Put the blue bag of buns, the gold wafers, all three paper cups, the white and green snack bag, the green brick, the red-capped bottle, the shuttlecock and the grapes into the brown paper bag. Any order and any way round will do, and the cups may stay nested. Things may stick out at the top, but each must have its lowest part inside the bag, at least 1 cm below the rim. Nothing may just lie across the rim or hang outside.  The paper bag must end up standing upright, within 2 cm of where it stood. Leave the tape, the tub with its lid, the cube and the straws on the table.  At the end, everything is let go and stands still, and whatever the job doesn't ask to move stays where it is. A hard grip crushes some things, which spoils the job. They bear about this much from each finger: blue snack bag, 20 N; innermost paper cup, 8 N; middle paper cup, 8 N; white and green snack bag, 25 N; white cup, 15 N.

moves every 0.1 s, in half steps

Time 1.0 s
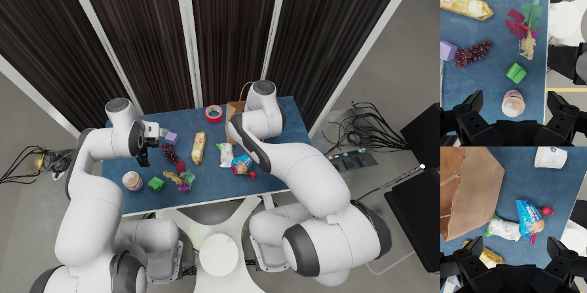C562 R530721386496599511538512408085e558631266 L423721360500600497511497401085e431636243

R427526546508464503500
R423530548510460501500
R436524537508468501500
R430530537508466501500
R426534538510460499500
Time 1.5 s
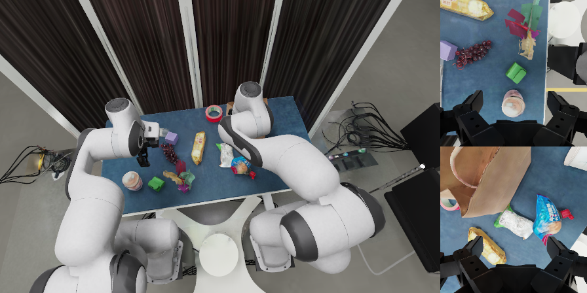C562 R518725393494598517557517420085e557629274 L423721360500600497511497401085e431636243

R415540541512454498500
R410546540515452496500
R408552535515452494500
R410554534515450492500
R417556529516452490500
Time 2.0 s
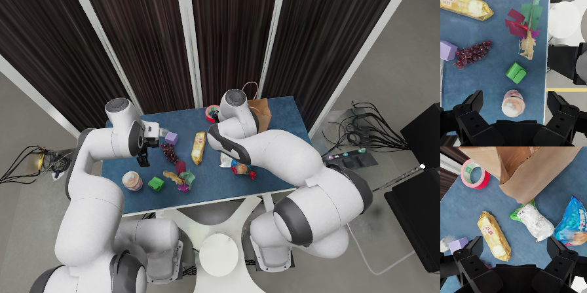C562 R502732399490596525578524442085e554628284 L423721360500600497511497401085e431636243

R421556527518452488500
R428554524518456488500
R433552519516458488500
R439550514514462488500
R444546512514464490500
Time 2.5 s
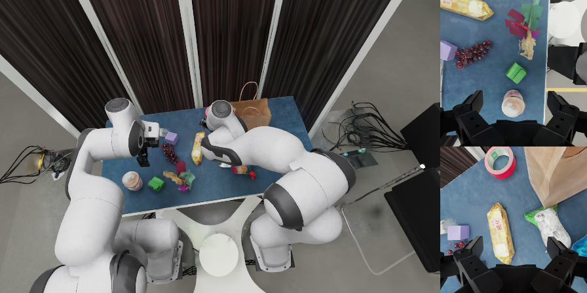C562 R491740401488594532590523464085e549628292 L423721360500600497511497401085e431636243

R450542509514468490500
R454540508511470491500
R457538504511472491500
R459538504511474491500
R461536503509478493500
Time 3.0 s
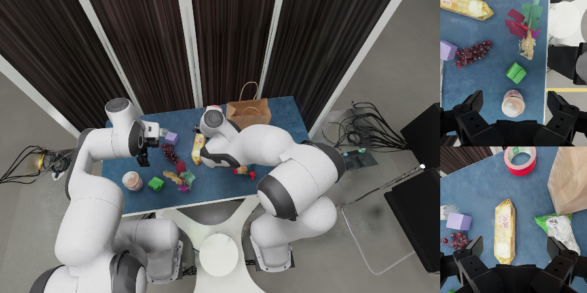C562 R482746401487592537597519485085e545629299 L423721360500600497511497401085e431636243

R465536501509482495500
R467536501509482495500
R469536502509484495500
R472536500507484495500
R472536500507484495500
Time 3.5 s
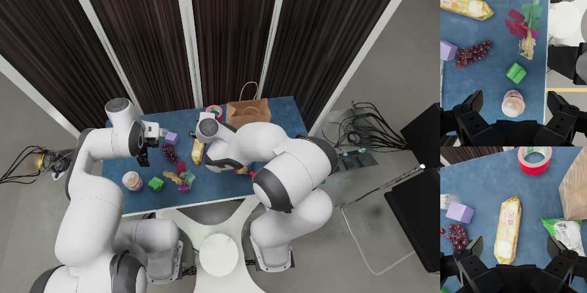C562 R477751400487590541599515498085e543630304 L423721360500600497511497401085e431636243

R472534498507484497500
R472534496507486497500
R474534496507486497500
R476534497507486497500
R478534495507486497500
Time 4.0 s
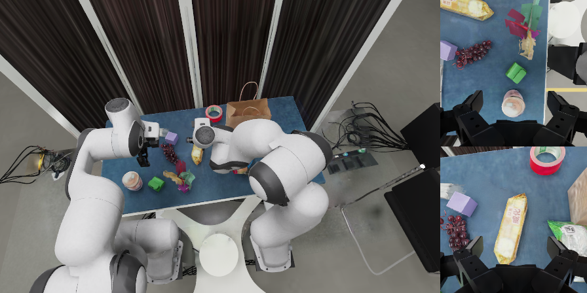C562 R474756398486589544599511509085e541631308 L423721360500600497511497401085e431636243

R480534495507486497500
R483534494507486497500
R483532492504488499500
R481532491504488499500
R481530489505488497500
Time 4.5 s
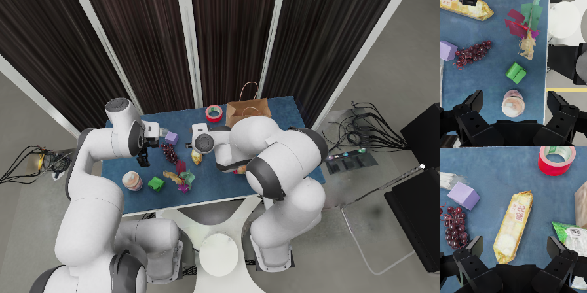C562 R472760395485587547598507518085e540633312 L423721360500600497511497401085e431636243

R483530490505488497500
R485530490505488497500
R489530490505490497500
R489530490505490497500
R493524495502494498500
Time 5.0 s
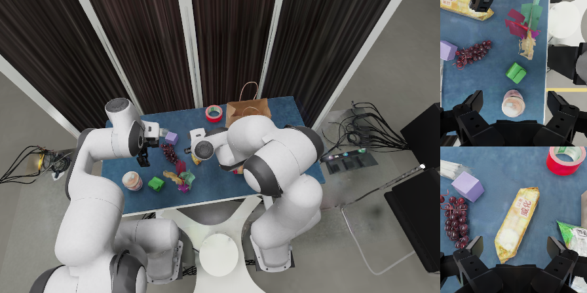C562 R470764392484586548596503526085e538634314 L423721360500600497511497401085e431636243

R493522495502494498500
R494522497505494497500
R496518497504496499500
R496520497504496499500
R496522497505496497500
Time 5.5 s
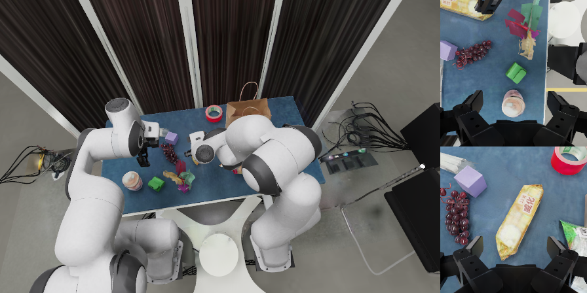C562 R470766390483585549595502530085e538634315 L423721360500600497511497401085e431636243

R496520497505496497500
R496520499503496496500
R496516501
R497514506
R499512506
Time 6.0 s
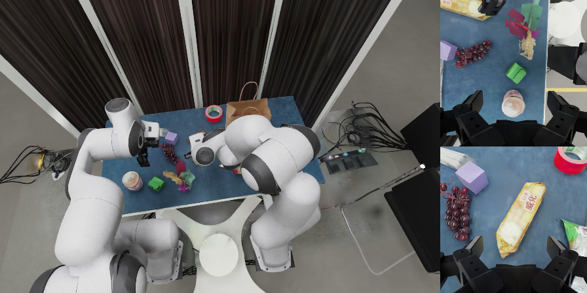C562 R469767389483585549595501532085e537634315 L423721360500600497511497401085e431636243

R499510506
R499510506
R499510506
R499510506
R499510506
R497510506
R497508504
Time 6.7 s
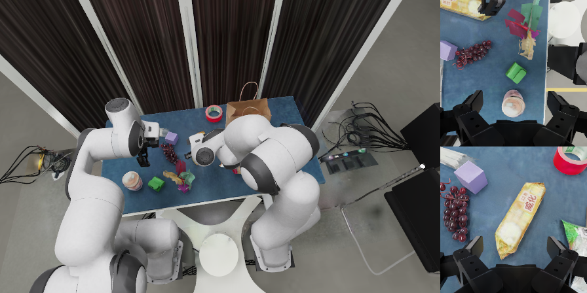C562 R470768390483585550595500532085e537635316 L423721360500600497511497401085e431636243

R497506504
hold
hold
hold
hold
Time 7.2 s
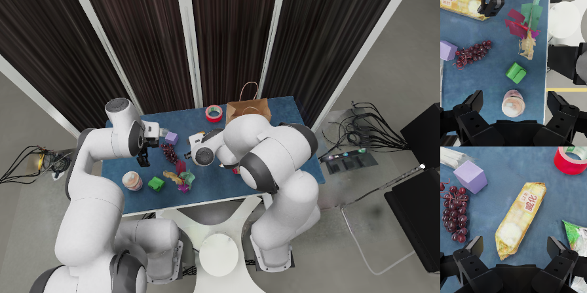C562 R469769390483585550595500532085e536635317 L423721360500600497511497401085e431636243

hold
R496510499
R492520499
R482544499
R474566500500498500500
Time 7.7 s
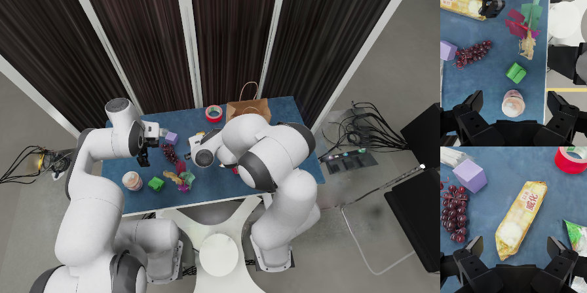C562 R469771390483585551595500532085e534636319 L423721360500600497511497401085e431636243

R471580502
R469584504
R473576504
R479566503
R483556504
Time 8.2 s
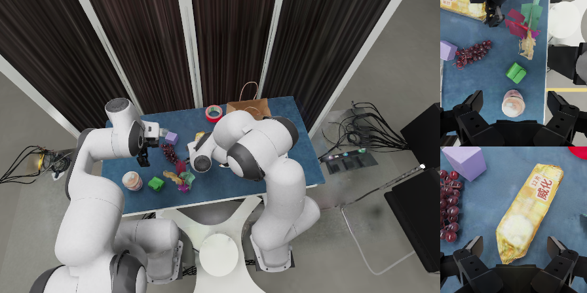C562 R466785391483585550594499533085e528643329 L423721360500600497511497401085e431636243

R488550502
R498536502
R506526499502502502500
R518512501505504505485
R526502500509506505485
